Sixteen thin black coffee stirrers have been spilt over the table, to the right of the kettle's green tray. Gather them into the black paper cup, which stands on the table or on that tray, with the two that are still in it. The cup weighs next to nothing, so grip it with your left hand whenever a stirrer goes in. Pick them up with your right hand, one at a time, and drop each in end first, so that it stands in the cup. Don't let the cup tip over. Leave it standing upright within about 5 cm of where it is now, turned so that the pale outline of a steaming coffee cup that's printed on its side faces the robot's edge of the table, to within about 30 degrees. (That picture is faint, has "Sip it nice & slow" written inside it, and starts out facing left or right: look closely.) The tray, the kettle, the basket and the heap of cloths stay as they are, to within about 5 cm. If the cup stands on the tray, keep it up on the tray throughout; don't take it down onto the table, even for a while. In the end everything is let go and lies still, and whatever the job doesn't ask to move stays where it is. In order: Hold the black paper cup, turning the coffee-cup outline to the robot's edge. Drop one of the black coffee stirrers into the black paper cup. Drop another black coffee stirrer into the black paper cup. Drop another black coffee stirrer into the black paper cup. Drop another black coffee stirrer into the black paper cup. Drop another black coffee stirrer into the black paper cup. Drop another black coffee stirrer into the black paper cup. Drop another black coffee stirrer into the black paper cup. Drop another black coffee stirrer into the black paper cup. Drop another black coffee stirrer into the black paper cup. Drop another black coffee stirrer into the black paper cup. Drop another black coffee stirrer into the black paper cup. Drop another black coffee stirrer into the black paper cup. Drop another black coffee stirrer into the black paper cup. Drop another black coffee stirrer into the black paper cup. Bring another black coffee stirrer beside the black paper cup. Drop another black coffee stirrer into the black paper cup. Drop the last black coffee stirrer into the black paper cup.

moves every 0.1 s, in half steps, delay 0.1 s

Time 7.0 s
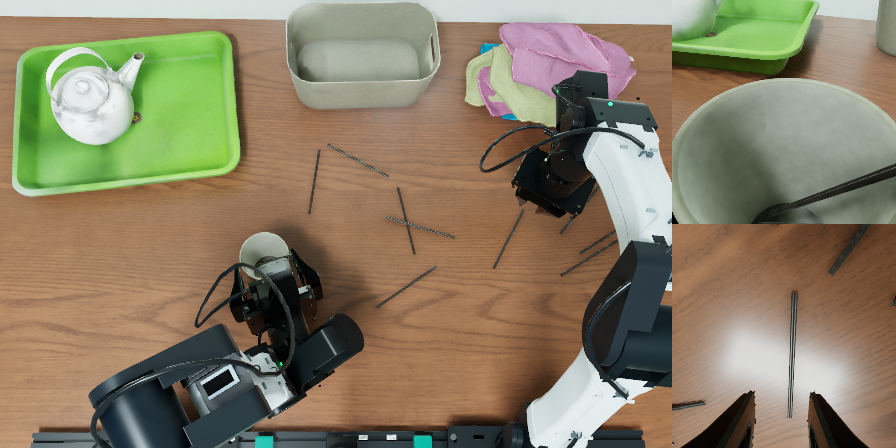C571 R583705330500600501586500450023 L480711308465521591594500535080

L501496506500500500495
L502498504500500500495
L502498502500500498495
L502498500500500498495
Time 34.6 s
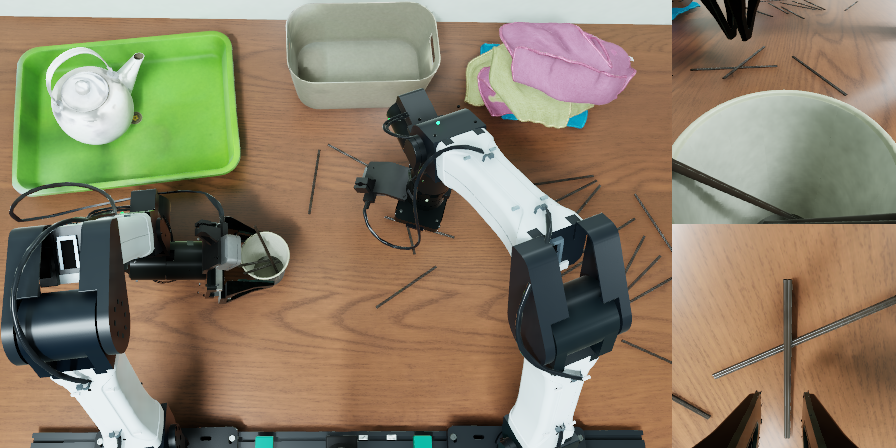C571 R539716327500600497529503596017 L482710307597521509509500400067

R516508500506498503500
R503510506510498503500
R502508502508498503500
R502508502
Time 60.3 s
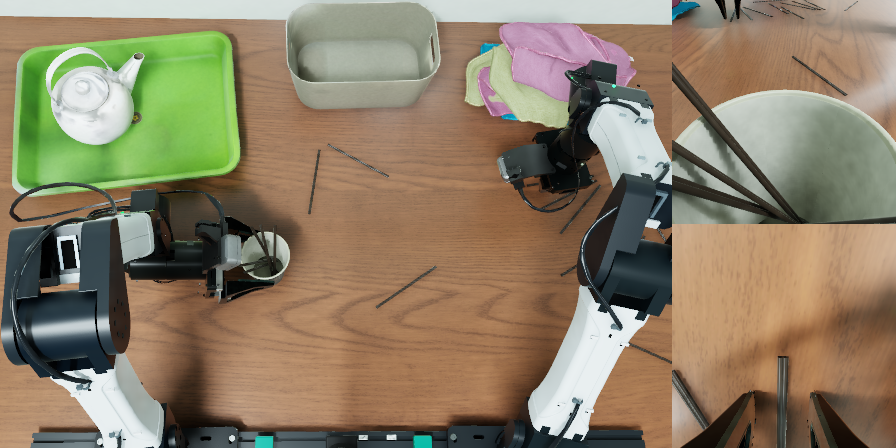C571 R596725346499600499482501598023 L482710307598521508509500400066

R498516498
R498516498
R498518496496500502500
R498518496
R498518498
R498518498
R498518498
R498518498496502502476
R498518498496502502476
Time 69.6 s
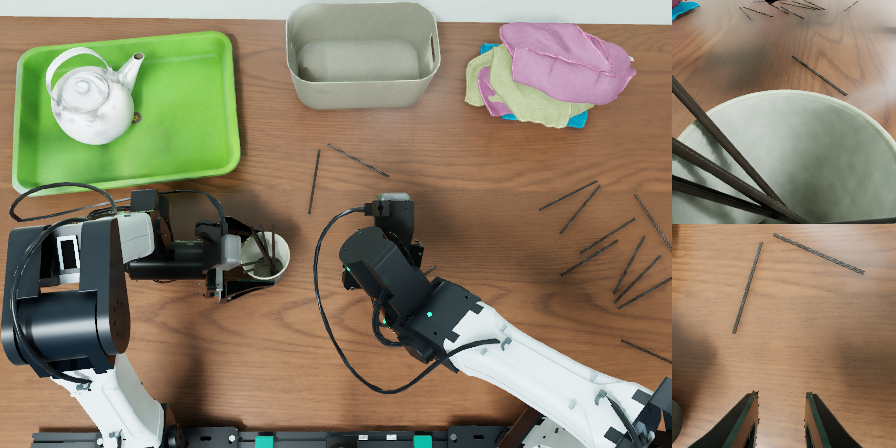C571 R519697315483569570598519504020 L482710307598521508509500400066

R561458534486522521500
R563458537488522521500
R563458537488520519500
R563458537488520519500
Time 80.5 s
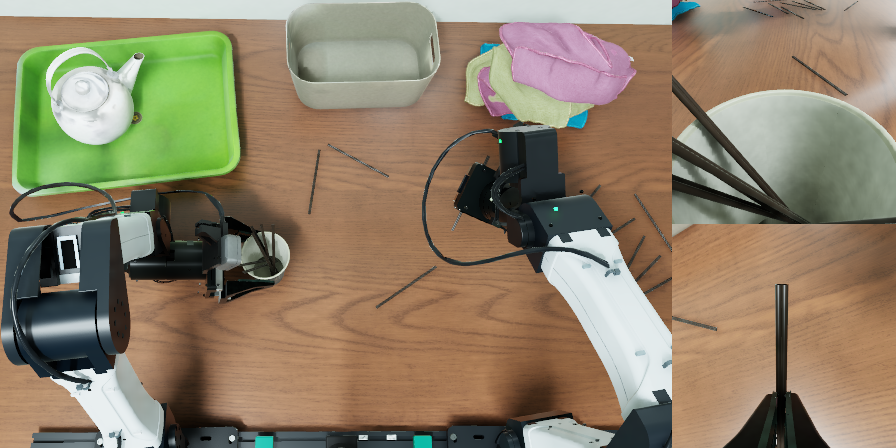C571 R555692331490584554592528473003 L482710307597521508509500400066

R422448476528486497498
R424450476528486497498
R424450476530486497498
R424450476530486499498
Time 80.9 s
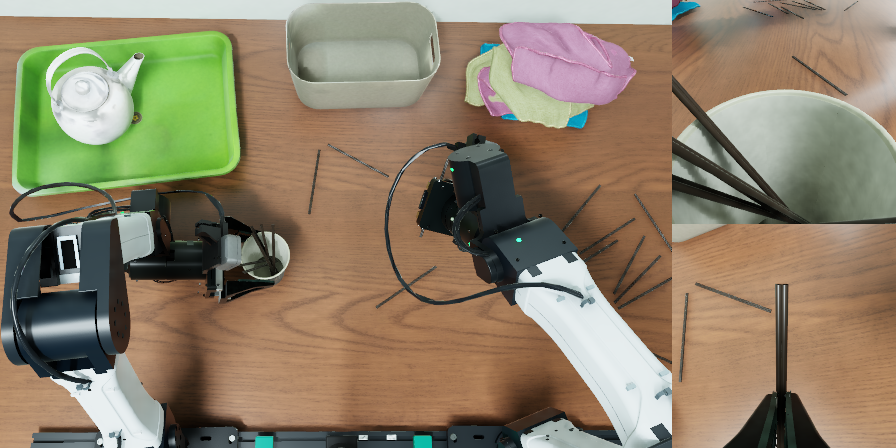C571 R540689327485578561595528489003 L482710307597521508509500400066

R424450474530486499498
R426450474530486499498
R428452474530486499498
R428452474532486499498
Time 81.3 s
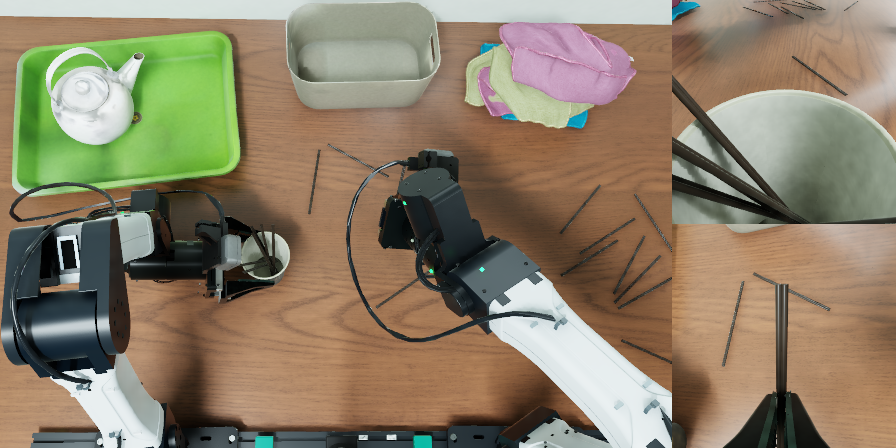C571 R526686324478571567596526504003 L482710307597521508509500400066

R428452474532484499498
R428458474530482499498
R428464474530480497498
R430472475529480495498
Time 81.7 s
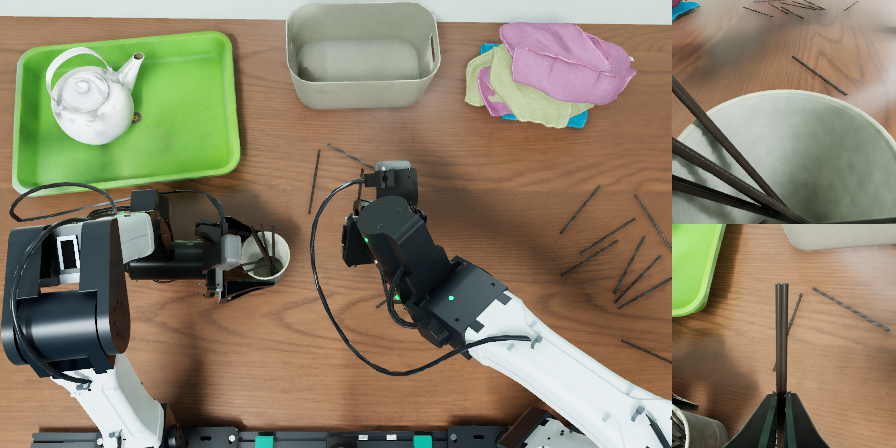C571 R512682320469560574595525520003 L482710307597521508509500400066

R430478473529478491498
R430476473529478491498
R426478472533474491498
R424478472535472492498
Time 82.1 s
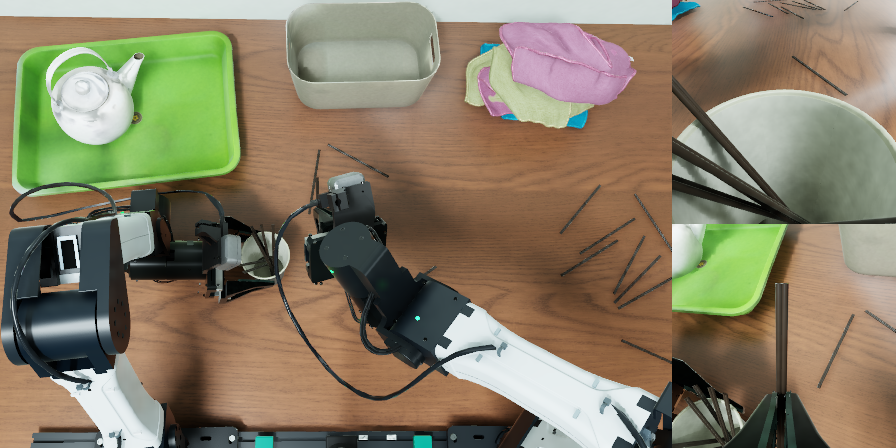C571 R498680316459550576591519536003 L482710307597521508509500400066

R429484470535468490498
R431488471535466488498
R431498469533468487498
R425508466527472489498
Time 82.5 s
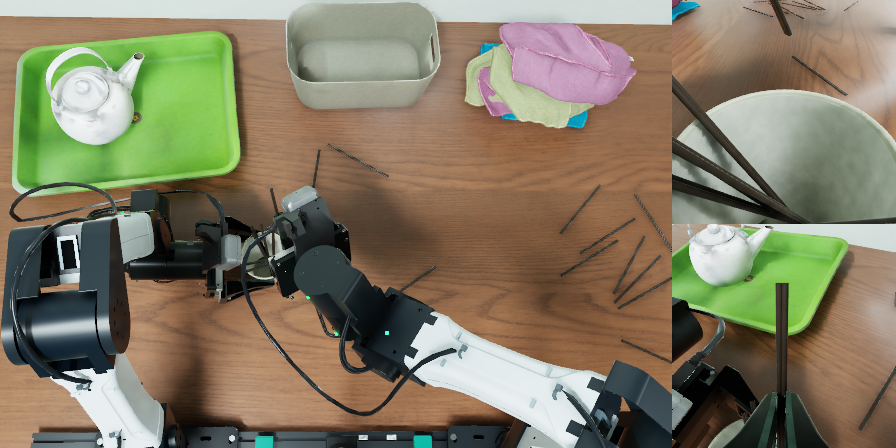C571 R485680314448538576584509553003 L482710307597521508509500400066

R453532471517480492498
R482546480511488495498
R503542488506494499498
R507536491
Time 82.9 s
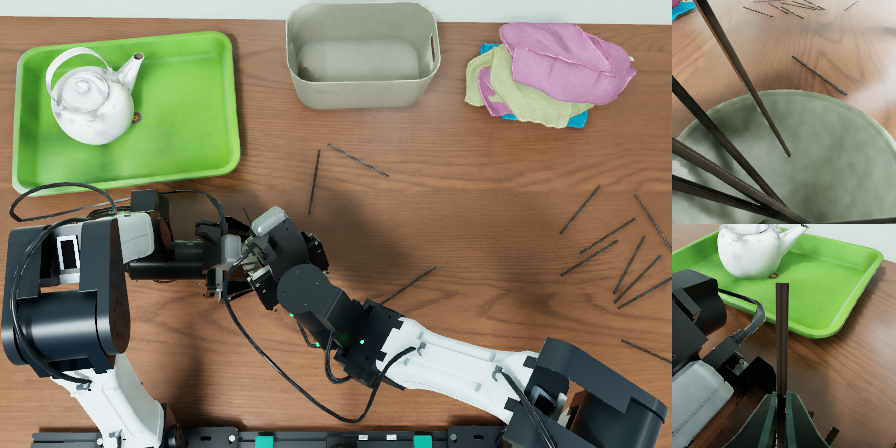C571 R478689311443534574579500561003 L482710307597521508509500400066

R505510492502498502520
R501492494502498504520
R497478494503498506514
R497476494503498506500
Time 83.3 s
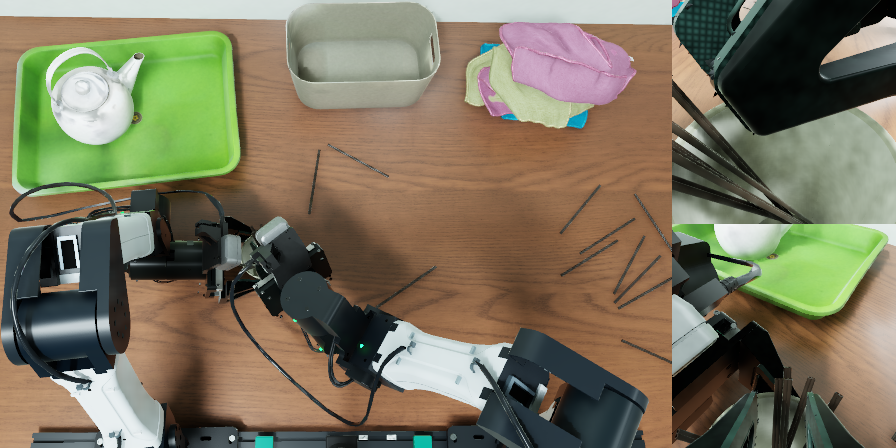C571 R479694311443536574579498562021 L482710307597521508509500400066

R497478494503498506500
R497478494503498506500
R517478494491510507500
R537480494477522506500
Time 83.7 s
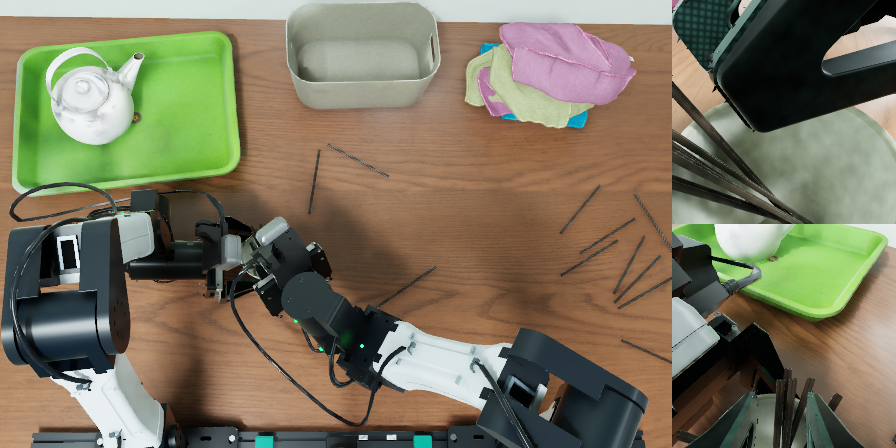C571 R479695310443536574579498562021 L482710307597521508509500400066

R560472500469532511500
R571456511470540519500
R576448522473542523500
R579448532478542522500
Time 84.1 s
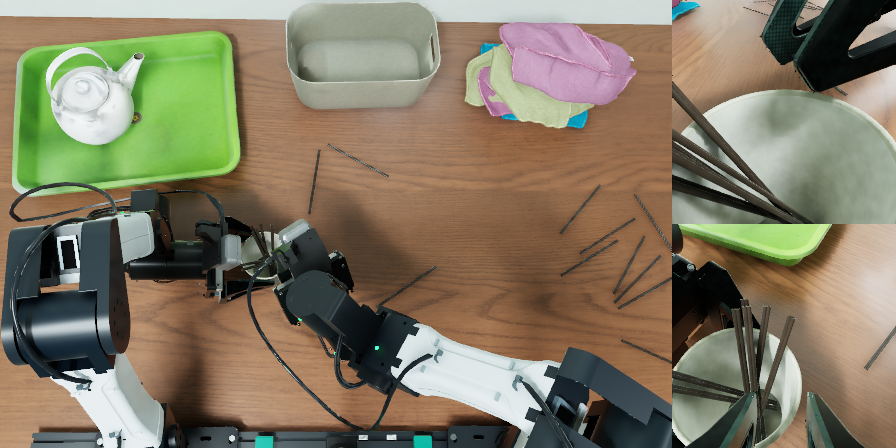C571 R490698308454553571585503552021 L482710307597521508509500400066

R577452534480540522500
R575454534482536520500
R569452531484532520500
R567452531484528520500
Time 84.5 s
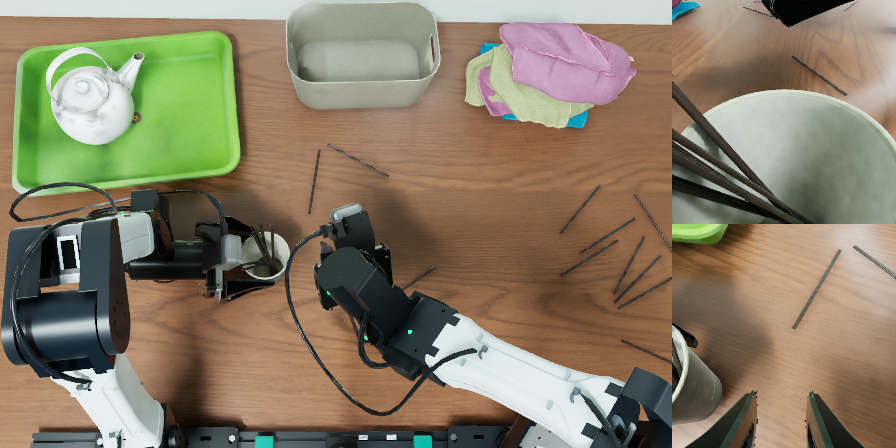C571 R506697311469564571594510533021 L482710307597521508509500400066

R565452533486524521500
R563454533488524519500
R563456533488522517500
R563456533488520517500
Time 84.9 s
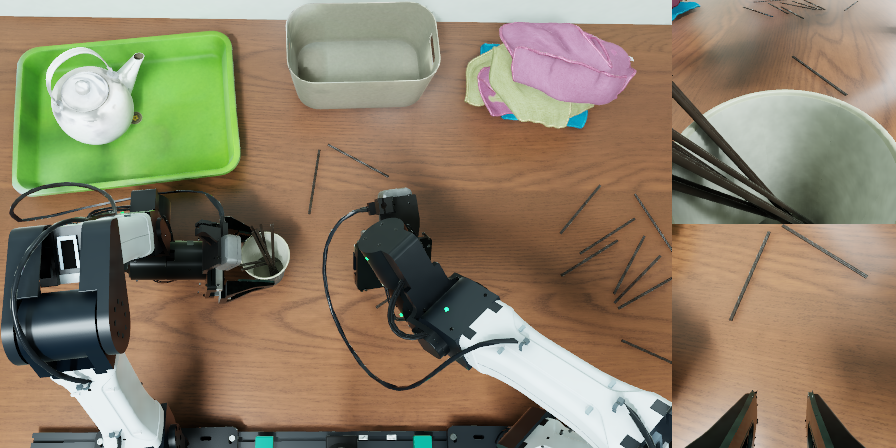C571 R521697315478572566597515517021 L482710307597521508509500400066

R565456535488520517500
R565456533490518515500
R565458535491516513500
R563458533491516511500
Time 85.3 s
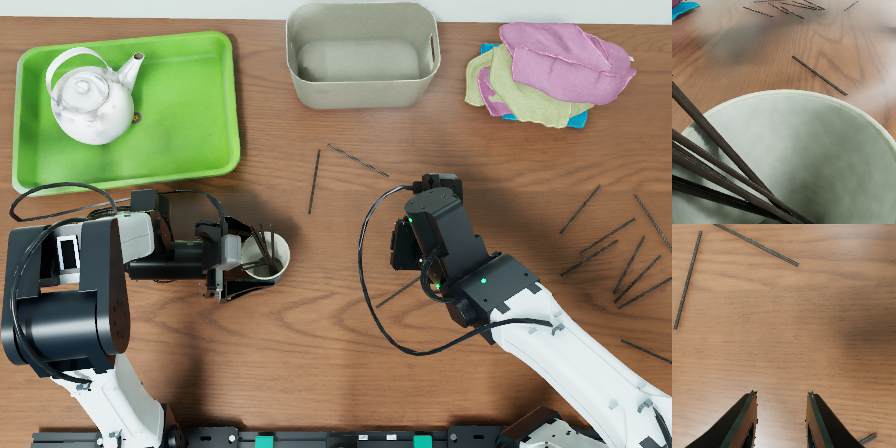C571 R535697319484579559598519501021 L482710307597521508509500400066

R565460535493514509500
R567464537491512509500
R567472537489512507500
R567476537489512505500
